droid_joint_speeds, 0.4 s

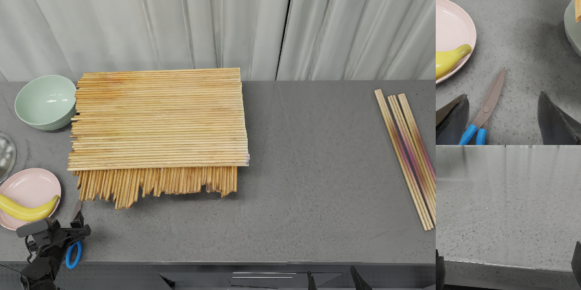R joints 5 0 1 6 17 -4, 172 -262 55, 96 11 -27, 11 -99 -1, 100. L joints 39 67 -36 -70 30 73, 301 402 86, 80 10 -59, 22 -97 13, 59. Camera 1 -8 1011, 49 2 -87, 0 -100 -3

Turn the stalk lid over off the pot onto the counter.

[0.00, 0.00, 0.00, 0.00, 0.00, 0.00, 0.00, -0.23, -0.20, 0.06, 0.40, -0.39, -1.18, 0.39]
